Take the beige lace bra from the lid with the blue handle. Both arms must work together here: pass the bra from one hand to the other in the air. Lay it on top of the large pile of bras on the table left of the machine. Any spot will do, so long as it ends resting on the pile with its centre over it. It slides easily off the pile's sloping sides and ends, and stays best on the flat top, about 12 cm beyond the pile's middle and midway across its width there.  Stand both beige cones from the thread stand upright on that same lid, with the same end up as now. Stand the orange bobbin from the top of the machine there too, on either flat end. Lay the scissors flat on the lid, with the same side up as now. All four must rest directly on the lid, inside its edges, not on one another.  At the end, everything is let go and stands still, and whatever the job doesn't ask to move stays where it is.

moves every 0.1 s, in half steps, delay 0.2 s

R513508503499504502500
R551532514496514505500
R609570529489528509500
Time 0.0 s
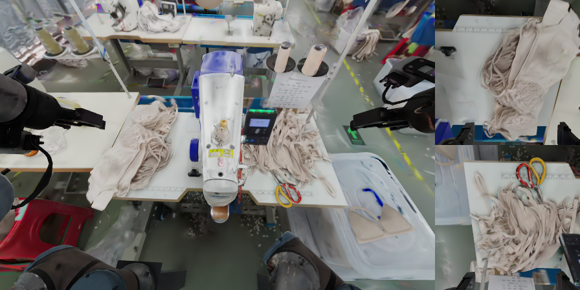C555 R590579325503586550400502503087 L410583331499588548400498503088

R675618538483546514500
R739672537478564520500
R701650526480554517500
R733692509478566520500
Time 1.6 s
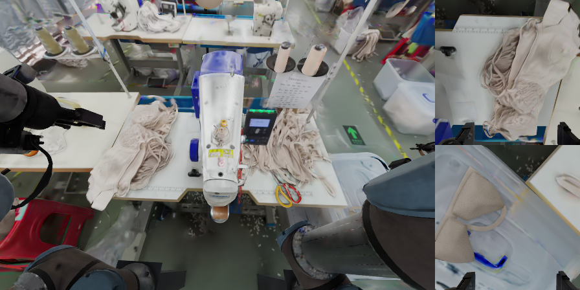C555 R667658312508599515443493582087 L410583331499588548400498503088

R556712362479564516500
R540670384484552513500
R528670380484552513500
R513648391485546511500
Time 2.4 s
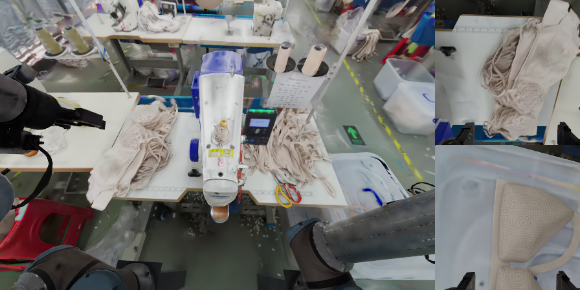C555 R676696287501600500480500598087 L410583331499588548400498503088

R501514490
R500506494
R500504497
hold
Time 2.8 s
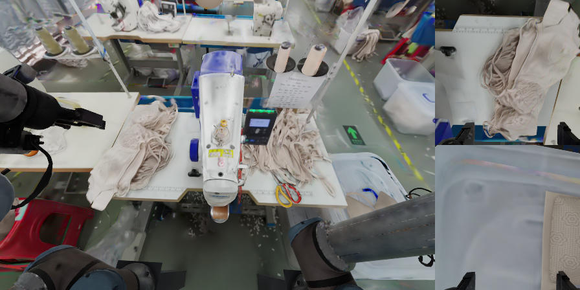C555 R676698285500600499482501598087 L410583331499588548400498503088

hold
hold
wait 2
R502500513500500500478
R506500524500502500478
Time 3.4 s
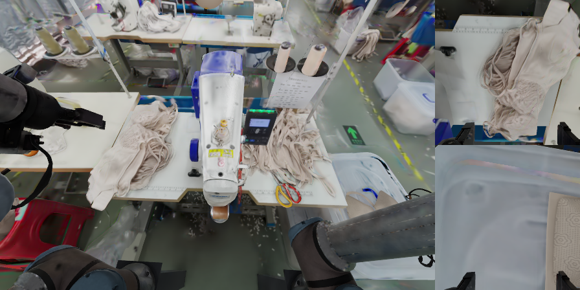C555 R676699285500600499482501598087 L410583331499588548400498503088

R509502536500502500478
R509502542
R510504547500502500490
R510504547
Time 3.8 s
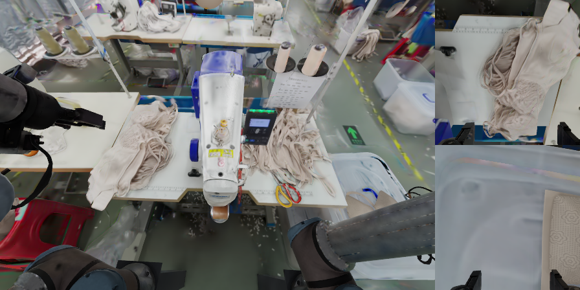C555 R677699287500600499483501599065 L410583331499588548400498503088

R510504547500504500500
R510504547
R510504547
R508504549
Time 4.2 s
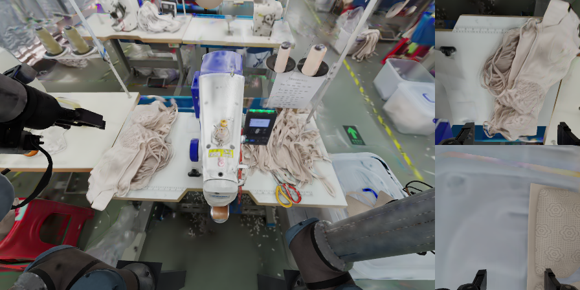C555 R678699293500600499484501599066 L410583331499588548400498503088

R508504549500504500500
R510504547
R508504546
R508504543
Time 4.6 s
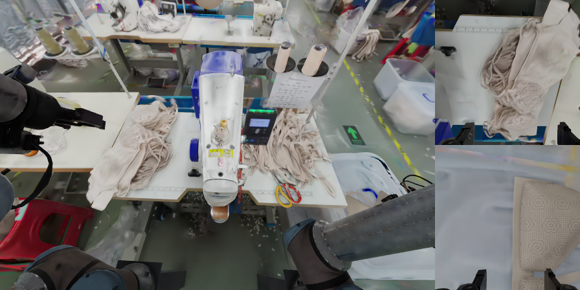C555 R679700299500600499485501599066 L410583331499588548400498503088

R506504536
R504510527
R501516517
R501520508
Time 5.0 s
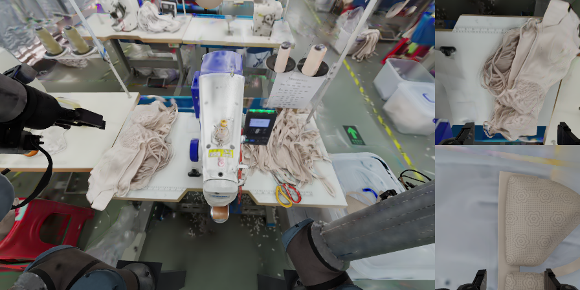C555 R680700303500600499486501599066 L410583331499588548400498503088

R500522506
R500522503
R500520503
R500518503
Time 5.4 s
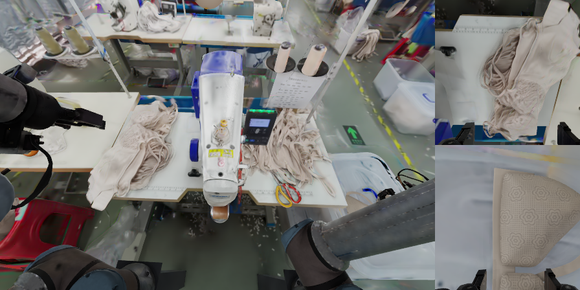C555 R680702304500600499486501599066 L410583331499588548400498503088

R499518502
R499516502
R499514502
R499514502
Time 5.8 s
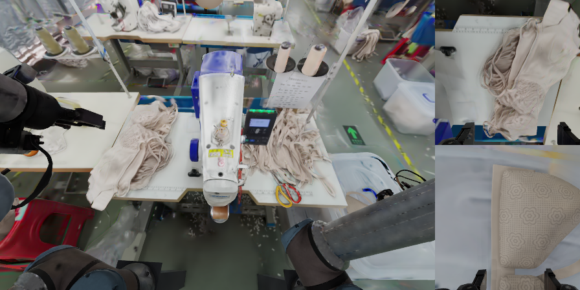C555 R681705304500600499486501599066 L410583331499588548400498503088

R497512500
R497512500
R497510500
R497510500
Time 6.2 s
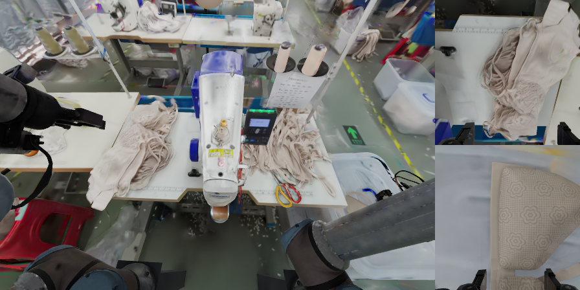C555 R681706304500600499486501599066 L410583331499588548400498503088

R497510500
R497510500
R497510500
R497510500
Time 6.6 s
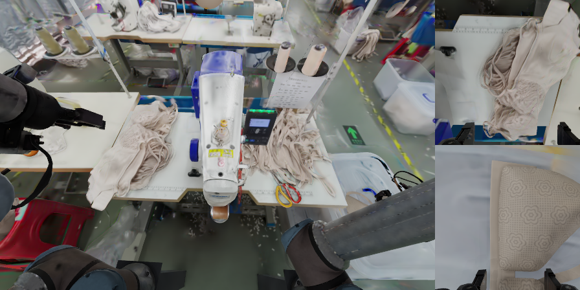C555 R681707304500600499486501599066 L410583331499588548400498503088

R497510500
R497510500
R497510500
R497508500
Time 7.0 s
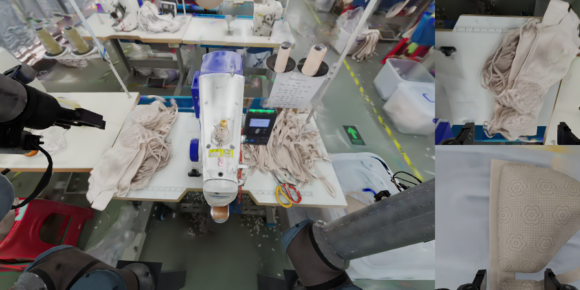C555 R681708304500600499486501599066 L410583331499588548400498503088

R497506500
R497504500
hold
hold
